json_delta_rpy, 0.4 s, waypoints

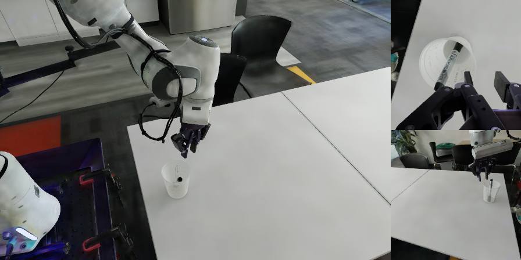R 459 24 160, -14 -5 -99, 92 37 -15, 33. Camera 297 -445 761, 26 65 -71, 93 -36 1

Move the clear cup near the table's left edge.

{"arm": {"position": {"x": -9.7, "y": -5.6, "z": -56.7}, "rotation": {"roll": 0.0, "pitch": 0.1, "yaw": 0.0}}}
